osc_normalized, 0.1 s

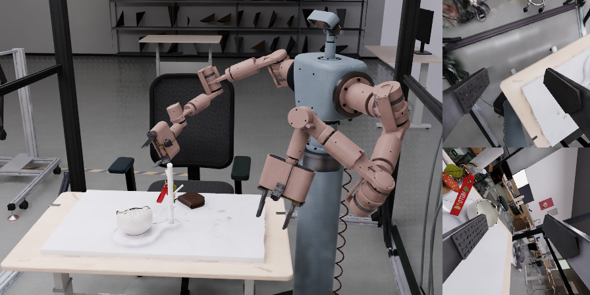R 673 -171 240, 60 80 -10, 39 -18 90, 82. L 428 426 218, 32 3 -95, 63 -76 19, 82. Camera 1022 1619 933, -32 -88 -34, -94 34 0

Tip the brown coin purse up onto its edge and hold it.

[-0.012, -0.060, -0.082, 0.084, 0.163, -0.093, -1.00, 0.000, 0.000, 0.000, 0.000, 0.000, 0.000, -1.00]
